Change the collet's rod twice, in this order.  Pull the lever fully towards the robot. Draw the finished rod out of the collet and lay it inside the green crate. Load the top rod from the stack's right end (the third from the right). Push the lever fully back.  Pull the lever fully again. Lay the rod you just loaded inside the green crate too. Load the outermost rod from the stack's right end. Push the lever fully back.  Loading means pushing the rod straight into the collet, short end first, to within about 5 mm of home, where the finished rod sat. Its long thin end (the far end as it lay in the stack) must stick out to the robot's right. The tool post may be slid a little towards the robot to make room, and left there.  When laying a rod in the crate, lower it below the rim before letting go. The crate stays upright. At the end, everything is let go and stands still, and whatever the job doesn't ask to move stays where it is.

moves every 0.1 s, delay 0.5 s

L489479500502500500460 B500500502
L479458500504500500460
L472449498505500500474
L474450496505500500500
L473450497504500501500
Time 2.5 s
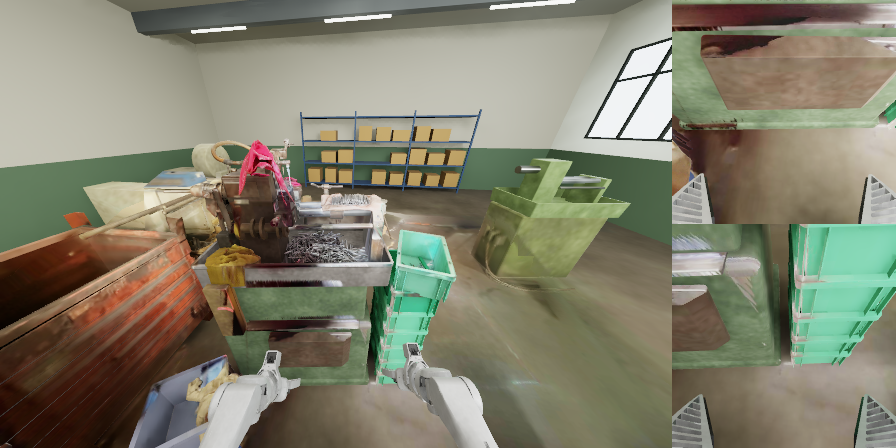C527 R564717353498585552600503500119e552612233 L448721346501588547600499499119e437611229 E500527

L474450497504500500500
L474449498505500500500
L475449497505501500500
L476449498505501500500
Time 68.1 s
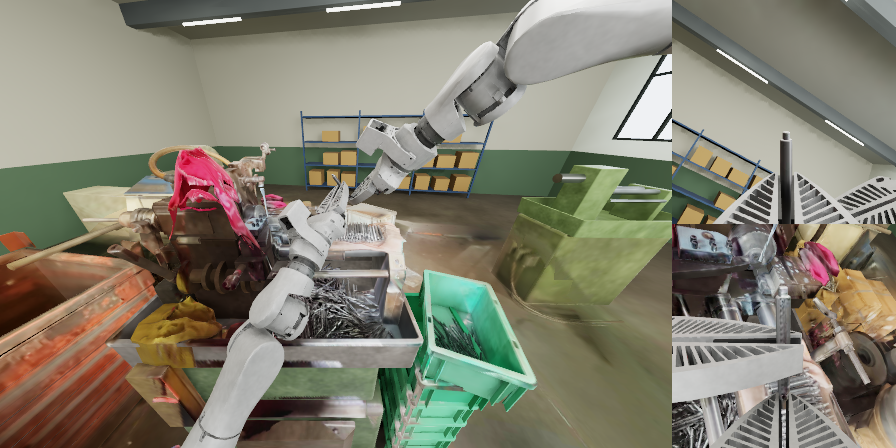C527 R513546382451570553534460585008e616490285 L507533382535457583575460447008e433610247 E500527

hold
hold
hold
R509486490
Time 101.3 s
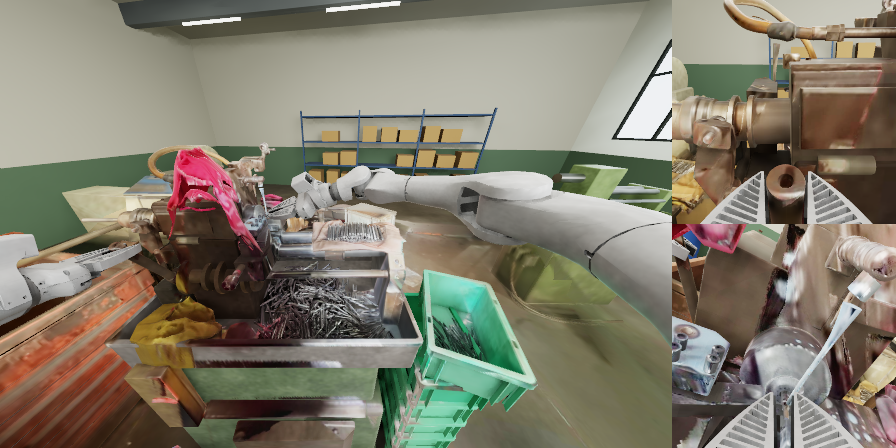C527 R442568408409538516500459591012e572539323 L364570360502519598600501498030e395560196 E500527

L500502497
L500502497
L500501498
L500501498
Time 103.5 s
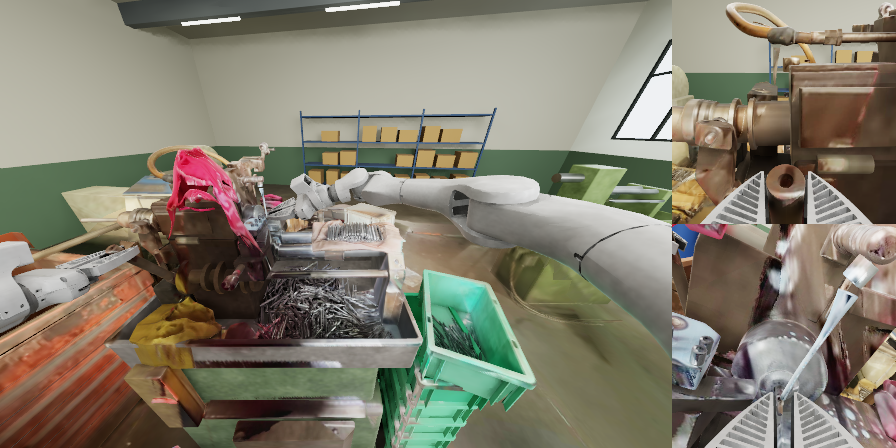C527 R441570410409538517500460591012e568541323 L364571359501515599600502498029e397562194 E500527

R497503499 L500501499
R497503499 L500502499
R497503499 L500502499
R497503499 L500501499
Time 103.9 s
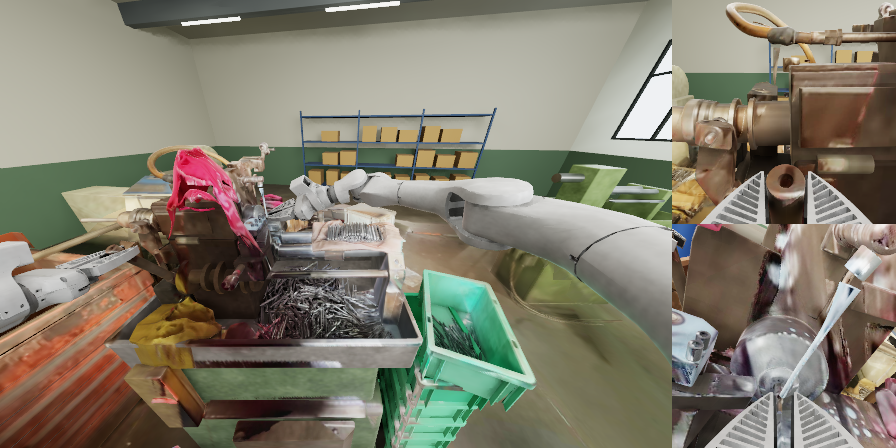C527 R440571411409538517500460591012e567541323 L364571359501515599600502498029e397562194 E500527

R497503499 L500501499
R497503499 L500501499
R497503499 L500502499
R498502498 L500502499
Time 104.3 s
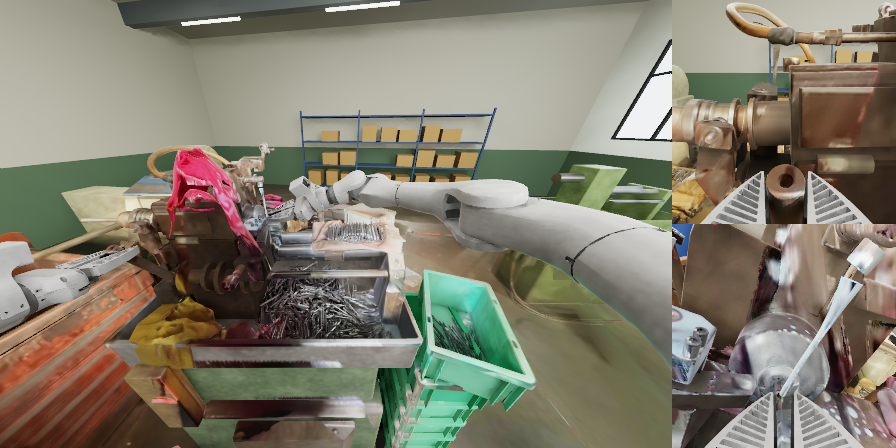C527 R440572411409538517500460591012e565542323 L364571359501515599600502498029e397562194 E500527

R498500498 L500501499
R499500498 L500501499
L500502499
L500502499
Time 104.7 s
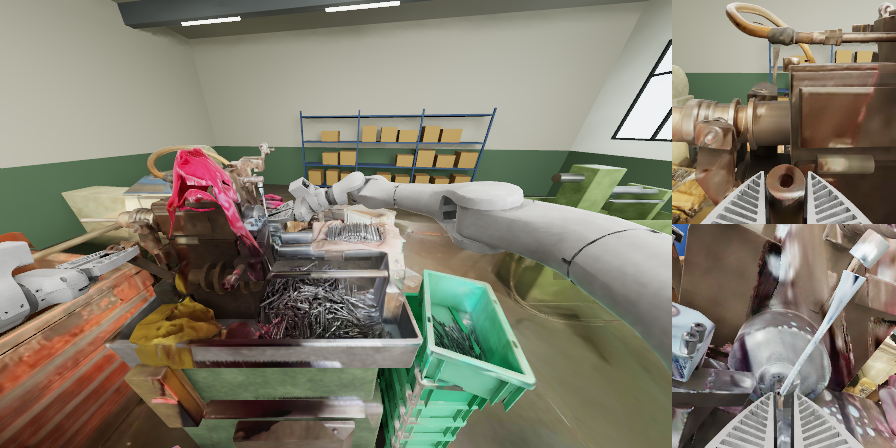C527 R439573412409538517500460591012e564543323 L364571359501515599600502498029e397562194 E500527

L500501499
L500501499
L500501499
L500502498
R500500500500499500488 L500502499
R500500500500499500488 L500501499
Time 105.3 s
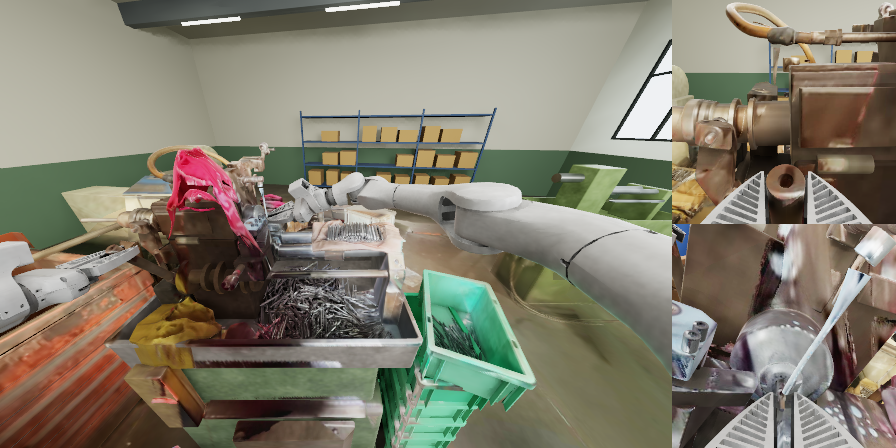C527 R439573411409538517500459591012e564543323 L364571359502515599600502498029e397562194 E500527

L500501499
L500501499
L500502499
L500502499
L500501499
L500501499
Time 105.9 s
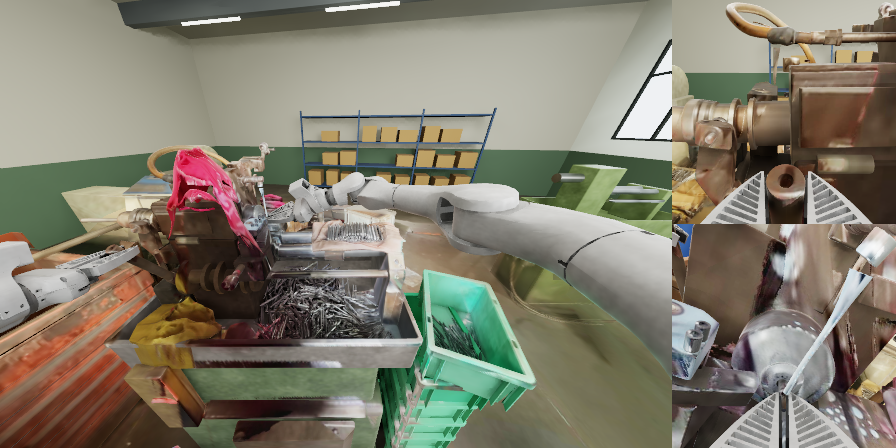C527 R439573411409538516499459591004e563544323 L364571359502515599600502498029e397562194 E500527

L500502499
L500502499
L500501499
L500501499
L500502499
R506499500 L500502499
R512499500 L500501499
R516499501 L500501499
R517499502 L500501499
R517499501 L500502499
R517499501 L500502499
R517499501 L500501499
R512500501 L500501499
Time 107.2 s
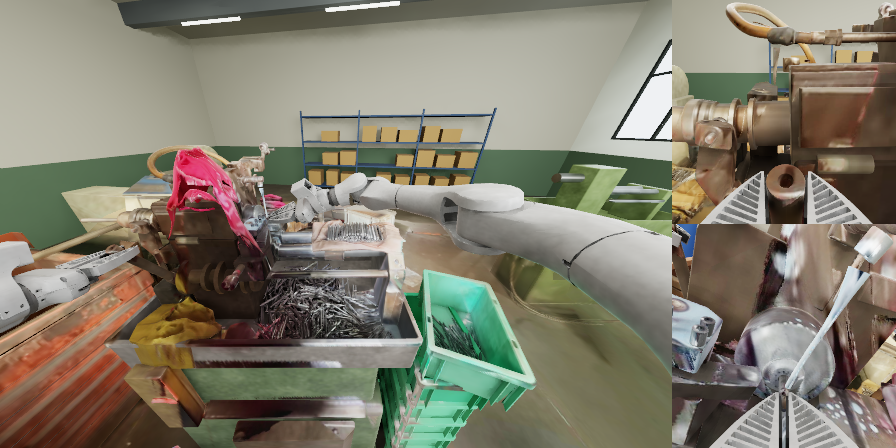C527 R442573411409538516499460592004e566543323 L364571359502515599600502498029e397562194 E500527

R513500501 L500502499
R515500501 L500502499
R518500501 L500501499
R518500501 L500501499
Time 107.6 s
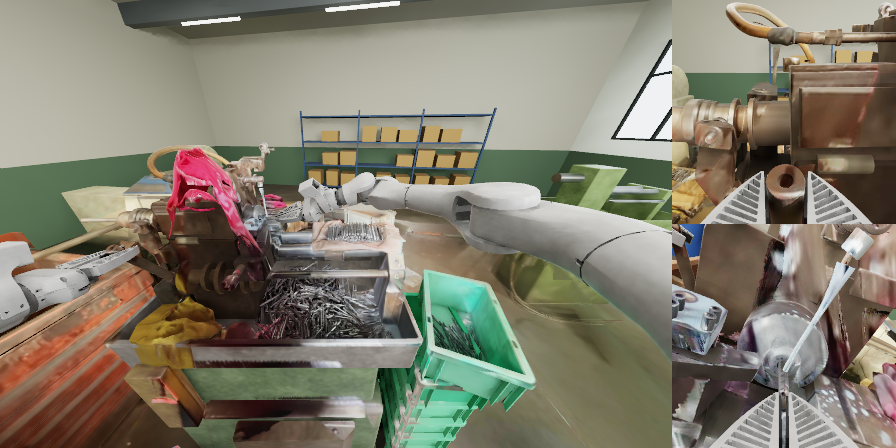C527 R448573411409538516499460591004e571543323 L364571359502515599600502498029e397562194 E500527

R518500501 L500502499
R518500501 L500502499
R517501501 L500501499
R512501500 L500501499
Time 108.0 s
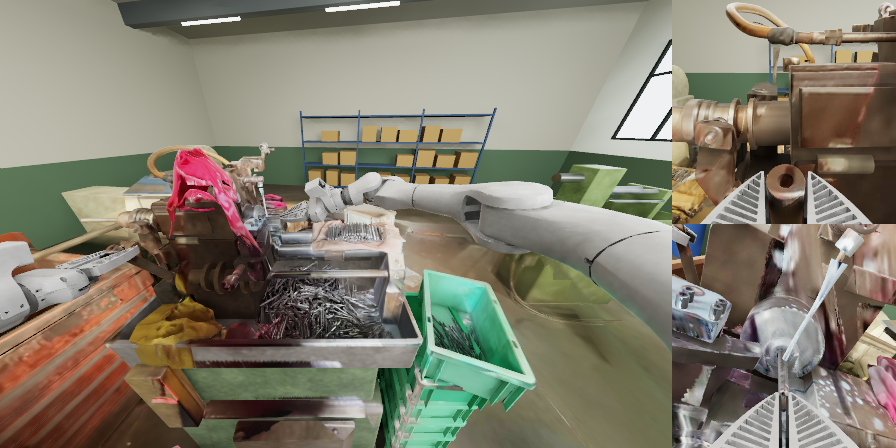C527 R453573411409538516499460591004e576542322 L364571359502515599600502498029e397562194 E500527

R518492491497506497497 L500502499
R526482481493511494497 L500502499
R534474478491514493497 L500501499
R535473479491515492497 L500501499
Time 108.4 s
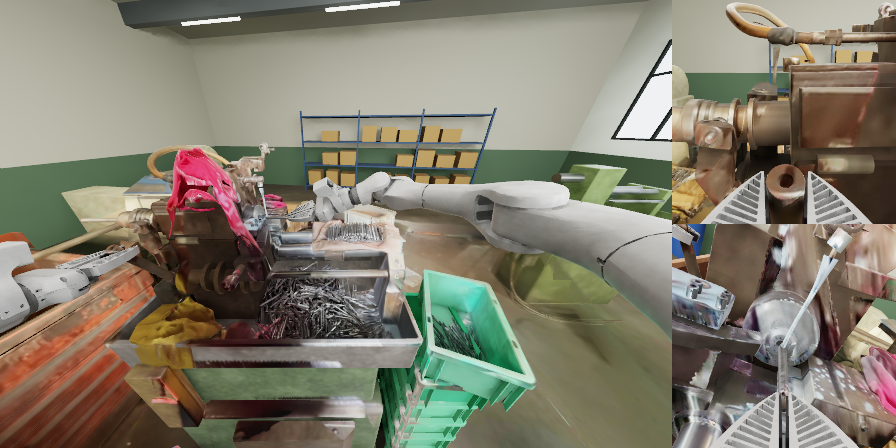C527 R459572411409538516499460591004e582541321 L364571359502515599600502498029e397562194 E500527

R535475478491515492497 L500502498
R534474478492514492497 L500502498
R533474478492514493497
R532471478492514493497
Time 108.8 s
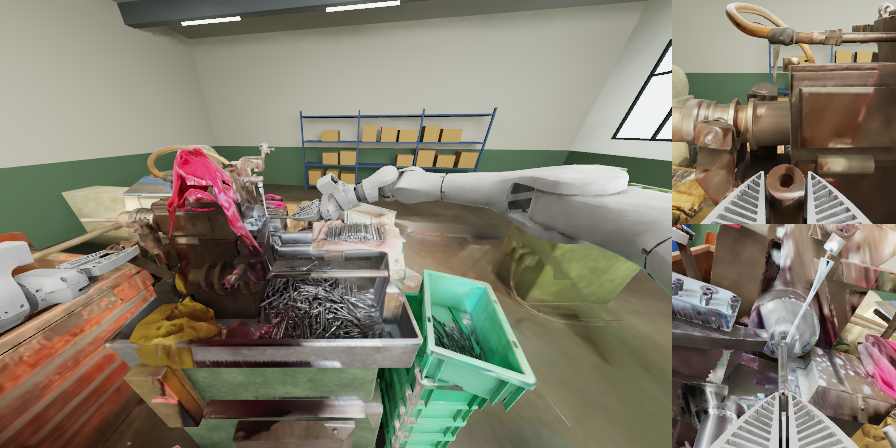C527 R466568405413544523508467594004e594532317 L364571359502515599600502498029e397562194 E500527

R532473477491514493497
R531472478492514493497
R531473477492514493497
R531473476492514493497
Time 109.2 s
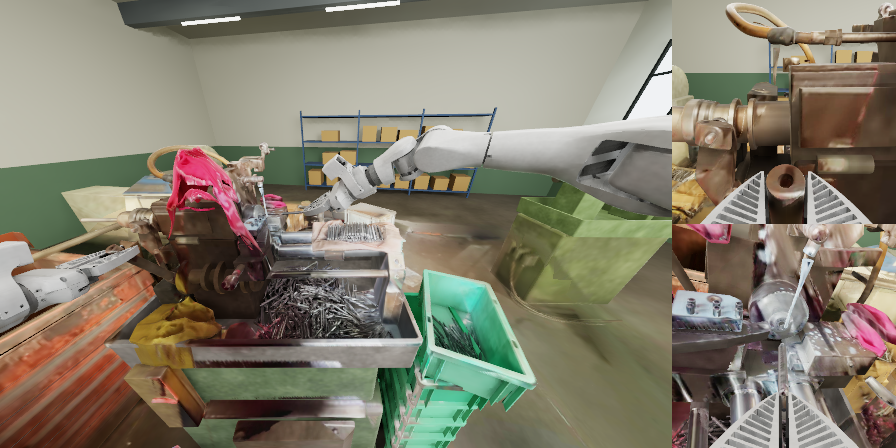C527 R479559396424556533525477594004e604517310 L364571359502515599600502498029e397562194 E500527

R531473476491514492497
R530472477492513492497
R517481487496507496497
R507493496499502498497
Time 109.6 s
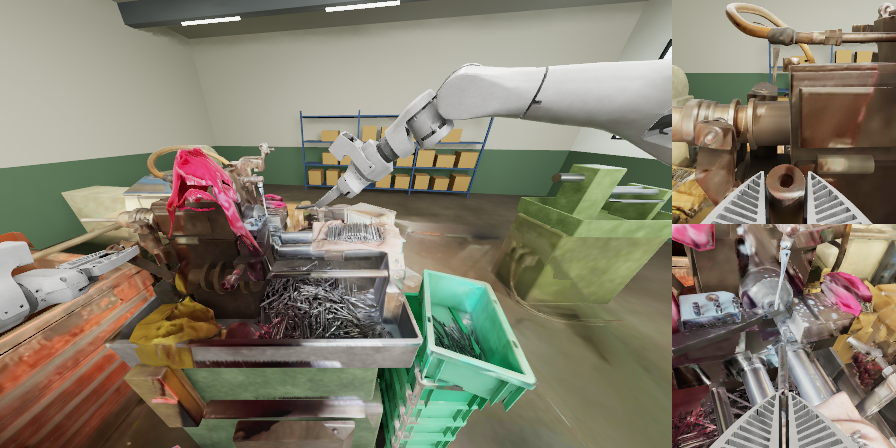C527 R491550387438567539542487590004e606504305 L364571359502515599600502498029e397562194 E500527

R502500498e500495496
R501501497
R499498498
R498499498
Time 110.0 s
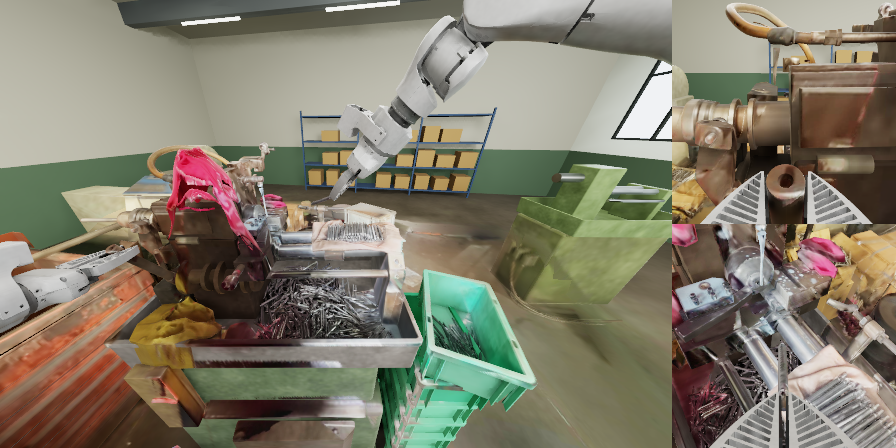C527 R501541379450576541555491583004e604493302 L364571359502515599600502498029e397562194 E500527

R499500498
hold
hold
hold
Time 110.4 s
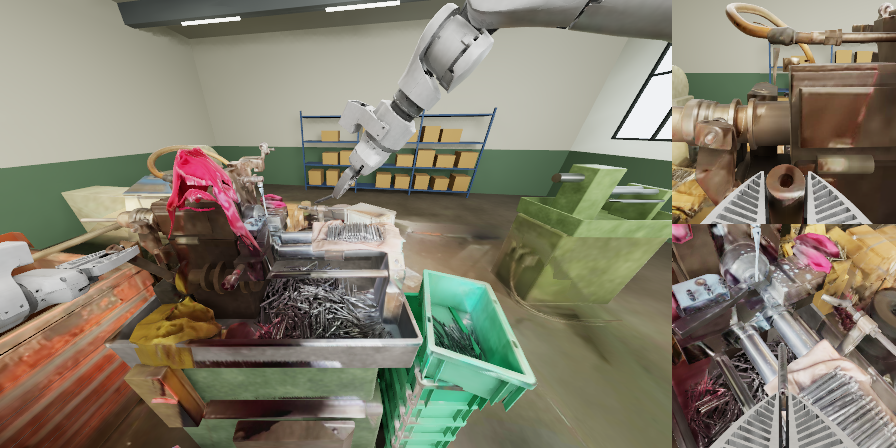C527 R502541379451577541555491583004e603491301 L364571359502515599600502498029e397562194 E500527

R506503503500501500497e502500498
R522511512499504499497e506502496
R546521523498508496497e512504493
R569530531498512494497e516505489
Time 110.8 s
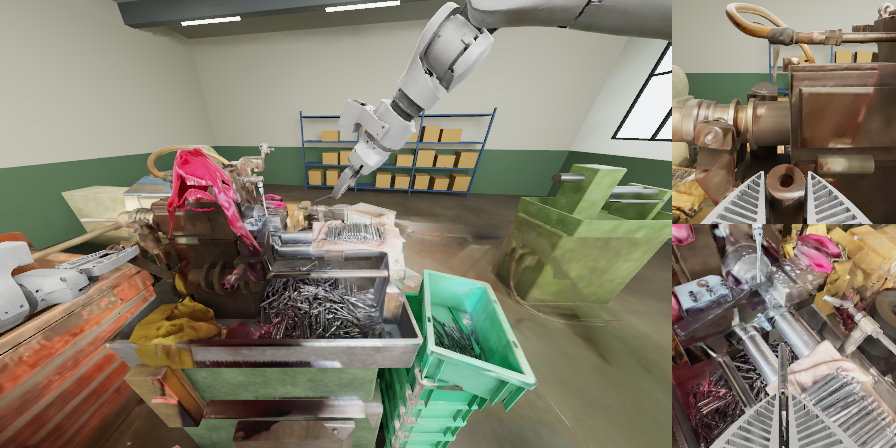C527 R502541379451577541555491583004e603491301 L364571359502515599600502498029e397562194 E500527

R589538532496515493497e522507484
R604544527495516493497e525509481
R615549518494517493497e527512478
R619553506492517493497e527514476
